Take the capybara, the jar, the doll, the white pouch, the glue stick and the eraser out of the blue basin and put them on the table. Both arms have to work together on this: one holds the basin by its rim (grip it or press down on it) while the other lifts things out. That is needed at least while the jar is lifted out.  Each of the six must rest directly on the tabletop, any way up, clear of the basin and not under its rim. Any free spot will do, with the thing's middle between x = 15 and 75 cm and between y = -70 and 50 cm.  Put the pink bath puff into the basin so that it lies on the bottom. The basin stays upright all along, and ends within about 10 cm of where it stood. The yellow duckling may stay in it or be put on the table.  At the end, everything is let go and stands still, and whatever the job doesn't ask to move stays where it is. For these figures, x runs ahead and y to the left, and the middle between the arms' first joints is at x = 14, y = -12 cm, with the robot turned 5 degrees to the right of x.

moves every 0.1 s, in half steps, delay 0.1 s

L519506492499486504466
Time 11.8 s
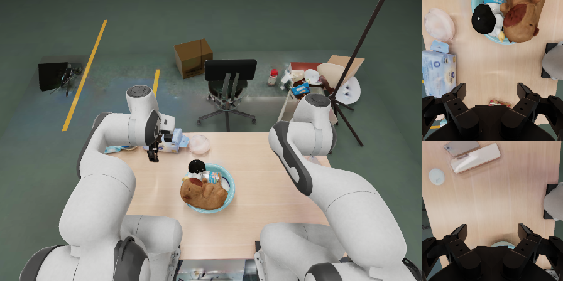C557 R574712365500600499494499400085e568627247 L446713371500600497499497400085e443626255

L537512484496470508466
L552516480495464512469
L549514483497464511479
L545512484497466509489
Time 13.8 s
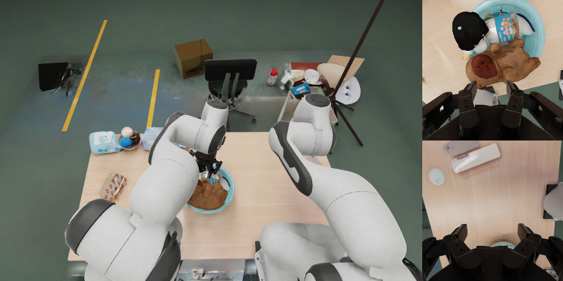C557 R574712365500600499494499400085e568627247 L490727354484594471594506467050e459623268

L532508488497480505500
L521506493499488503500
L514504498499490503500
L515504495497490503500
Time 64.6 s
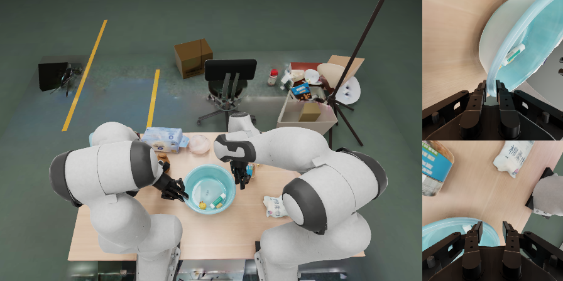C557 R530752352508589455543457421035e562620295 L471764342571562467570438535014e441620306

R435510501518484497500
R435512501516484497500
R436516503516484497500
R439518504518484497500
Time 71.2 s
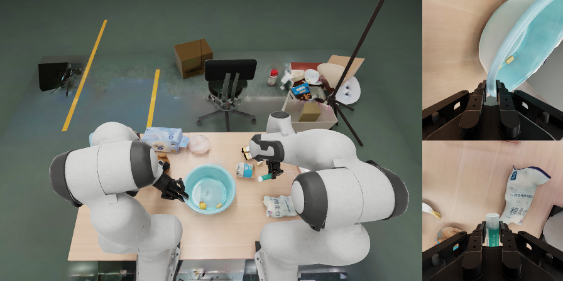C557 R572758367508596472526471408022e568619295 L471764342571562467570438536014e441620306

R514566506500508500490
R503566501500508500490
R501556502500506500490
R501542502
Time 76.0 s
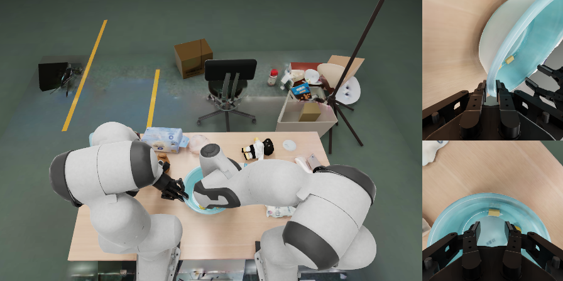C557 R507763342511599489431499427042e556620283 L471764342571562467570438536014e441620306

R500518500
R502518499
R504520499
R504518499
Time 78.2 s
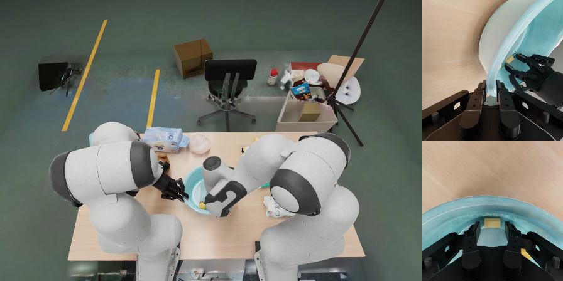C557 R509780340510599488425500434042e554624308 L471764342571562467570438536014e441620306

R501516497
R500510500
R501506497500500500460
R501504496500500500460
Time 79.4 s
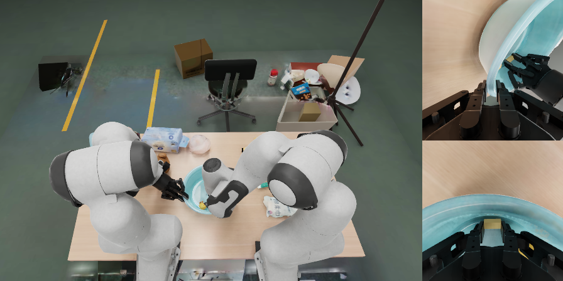C557 R508782340510599489425500434028e554624309 L471764342571562467570438535014e441620306

R505504496
R505504496
R505504496
R505504496
R505504496
R504486499
R500468500
R497440505
R491426505
R495424504 L499500498500502500525
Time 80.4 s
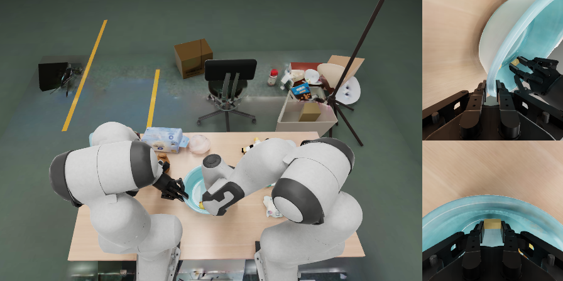C557 R508775341510599489424500434028e555622300 L471764342571562467570438536014e441620306

R495428504 L499500498500502500525
R496456501 L499500498500500500525
R503458501 L482482510500500500516
R508450504 L464466518500500500507
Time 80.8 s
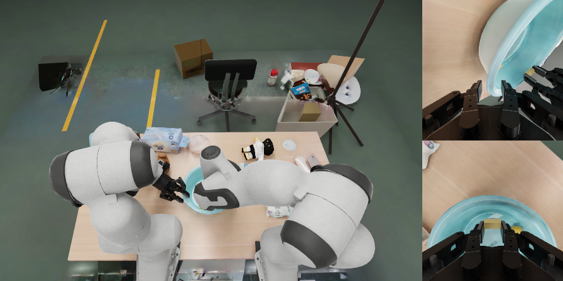C557 R508762342511599488425500434028e556620280 L470764342571562467571439535040e441620305

R521444512 L459452530501506497500
R526460511498498501490 L470454530503514497500
R537490512494500502490 L492460536508526498500
R541498517494500502490 L502462539512534498500
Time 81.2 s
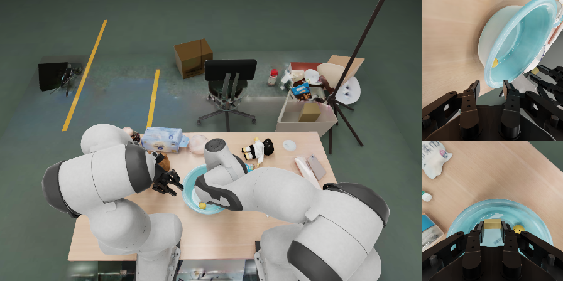C557 R512754344511599488425500434028e558620272 L464755348569562463572436528040e440619302

R541496517496500501490 L511464541511536496500
R540496515496500501490 L509466541511536496500
R542498514 L509474548513536496540
R543500516496500501490 L512480553513536496540
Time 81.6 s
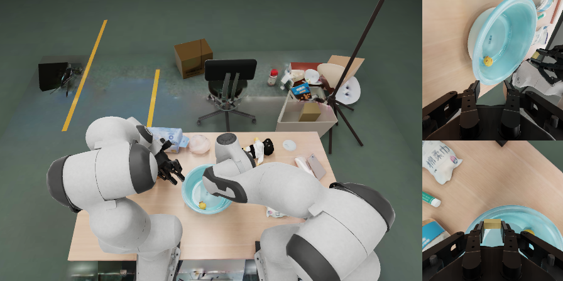C557 R521754347510598484424497435028e559620273 L465748357559565453575433502041e442620304

R542500514 L518490557511534496540
R540498515496498501490 L518496564510534497533
R543498516496498501490 L519502567510532497523
R543498516496500499490 L519502567510532497514
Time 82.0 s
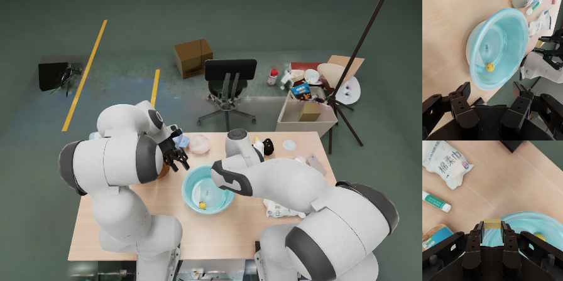C557 R531754351509598481425494435028e560620275 L469745371546569445569433474080e444622314

R541502517496500499490 L519504567511532496500
R538504515 L519504567511532496500
R539510517496500501490 L519504567511532496500
R538514515494500502490 L518506566510532497500
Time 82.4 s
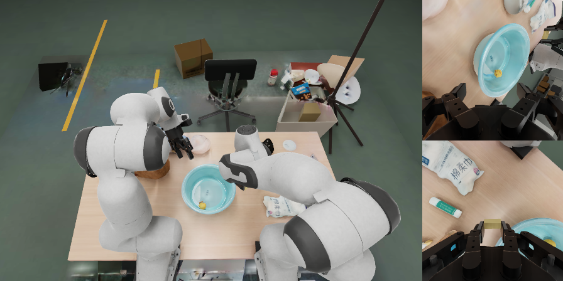C557 R540755353509597478424493435028e560619278 L473746385535574442559435452084e446627325

R529528514 L519504567510532497500
R523534514 L519504567511532496500
R513540508 L519504567511532496500
R508542506498500501490 L518504566510532497500
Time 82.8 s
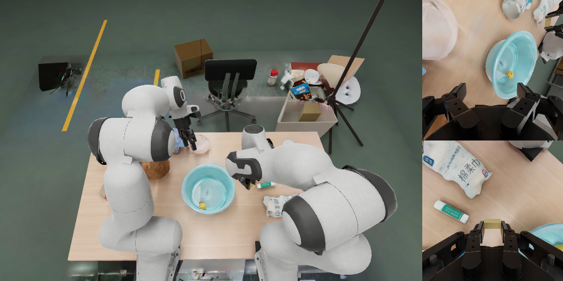C557 R546762355509597476424491435028e561619287 L476746399523579443544439434084e449632335

R502544506 L521506567510532497500
R500546506 L521506569511532496500
R499546504 L519504567511532496500
R499544503 L519504567510532497500
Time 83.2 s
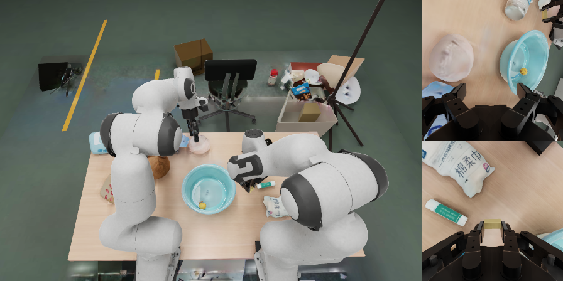C557 R546771356508596475424490436028e562620298 L480747413511583446525445420084e452639343

R499538503 L519506567510532497500
R499530503 L520506563510530499500
R499516504500500500490 L512504540506518500500
R499512504 L511506528506518498500
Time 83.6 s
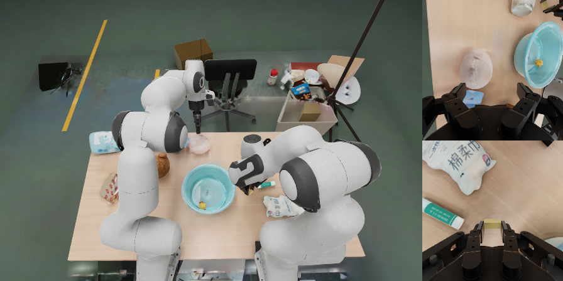C557 R546778355508596474424490435028e564622307 L484748425502587451509451413084e455645350

R499512504 L508514527505520496500
R499514503 L511516530508520498500
R499510503 L510512520504512499500
R499506504 L506512505
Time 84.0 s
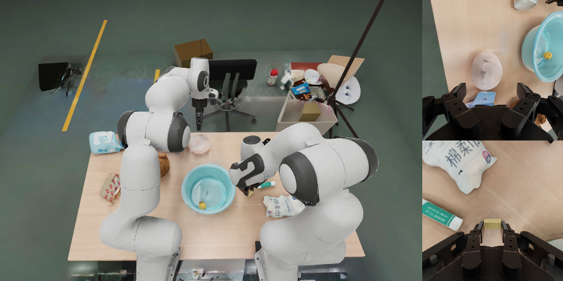C557 R546780355508596474424489436028e564623310 L485750430498589455497455411084e456648352

R499506504 L501516496
R499508503 L503522495
R499508503 L505520496
R499506503 L505518496
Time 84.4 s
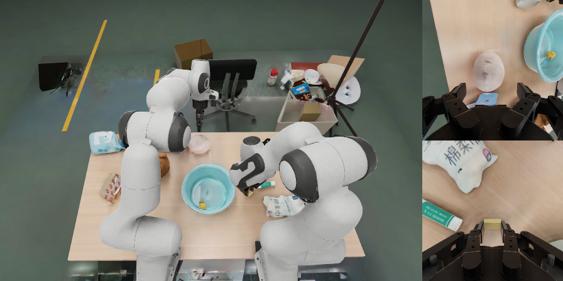C557 R546781355508596474424489436028e565623312 L485753430498589454497454411084e456649352

R499506504 L505516494
R499506504 L503516495
R499504503 L504510499
L504504501
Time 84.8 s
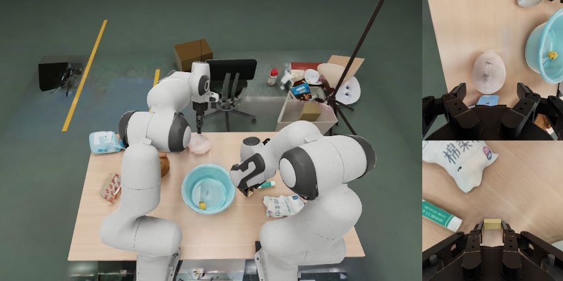C557 R546782356508596474424489436028e565624313 L485755429498589454497454411084e457649353

hold
L502504499
L502504499
hold
hold
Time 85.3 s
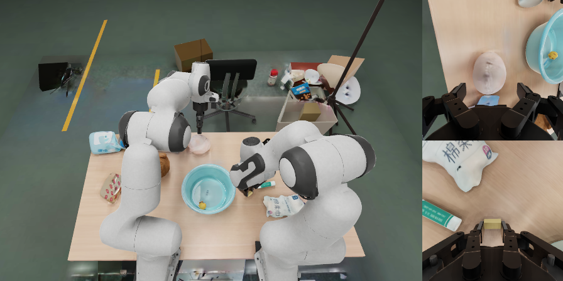C557 R546782356508596474424489436028e565624313 L485755429498589454497454411084e457649353

hold
R501498502500500500517 L501524491500514500500
R501498502500500500517 L503544484500526500500
R499468504500500500517 L504560478500522500500
R497440505498500501511 L500556479500514500500
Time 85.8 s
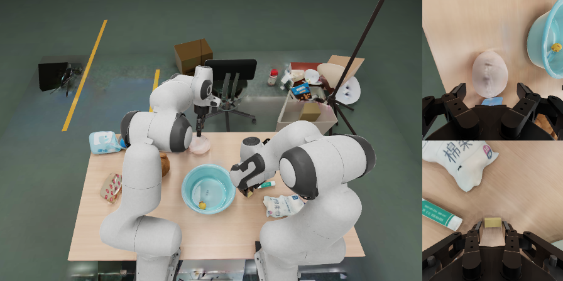C557 R546781356508596475424490436042e564623310 L486763426492589455485454413084e458650353

R497444503 L492530488502506499500
R499450503 L496524489
R502450506 L498526486
R505426511 L496536480
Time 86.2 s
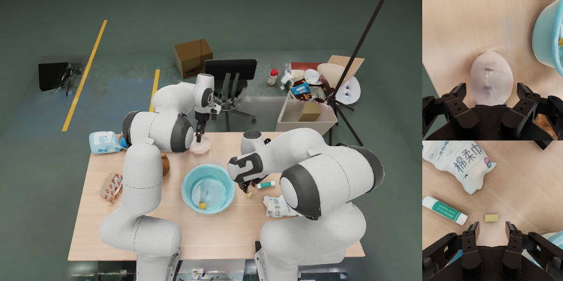C557 R546769358508596474424489436045e562620299 L485769423491589455483454413084e458651354

R502448506 L498526488
R513462507498500501540 L497520490
R526462517498500501540 L496524489
R532448522500500500537 L495530485
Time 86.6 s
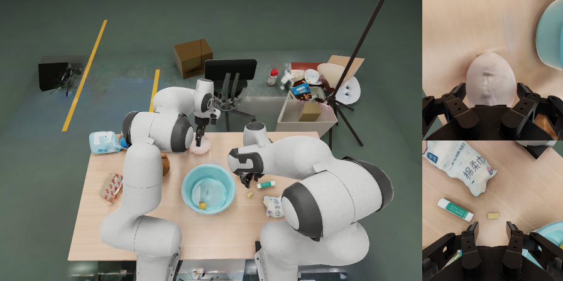C557 R549759360508596474424490436056e562619289 L485774421491589455483454413084e458651354

R530458516500498500529 L497518490500500500460
R526478511498498501520 L499504498500500500460
R529482514498500501512 L500500500500500500460
R521484512 L500504500500500500460
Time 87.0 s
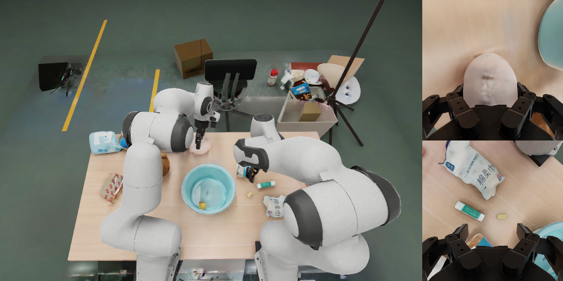C557 R555752364509596474424490436085e562619285 L484776419491589455483454413076e458651354

R513488507 L500504500500500500460
R514490504 L500504500500500500460
R516490505
R514490506
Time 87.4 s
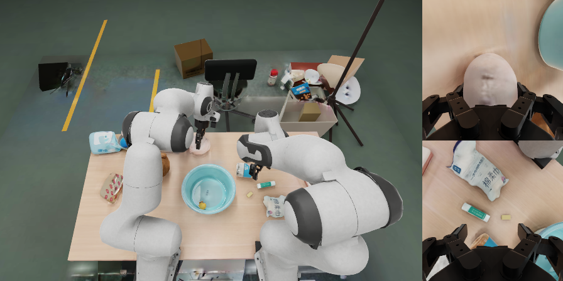C557 R558750365509596474424490436085e562619285 L485776419491589455483454413076e458651354

R510492505
R510492505
R512492505
R507494502
